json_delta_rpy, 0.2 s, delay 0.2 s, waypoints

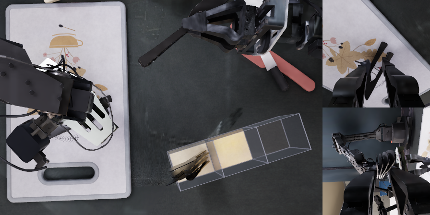R 30 -50 222, 13 99 0, -1 0 -100, 14. L -58 111 42, 0 0 -100, -71 -71 0, 20. Camera -116 -2 709, 7 -2 -100, 0 -100 2

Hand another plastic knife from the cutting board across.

{"right": {"position": {"x": 0.0, "y": 0.0, "z": -0.5}, "rotation": {"roll": -0.1, "pitch": 0.0, "yaw": 0.2}, "grip": 0.00}, "left": {"position": {"x": 0.4, "y": -0.3, "z": -6.8}, "rotation": {"roll": 0.2, "pitch": 0.0, "yaw": -16.5}, "grip": 0.30}}
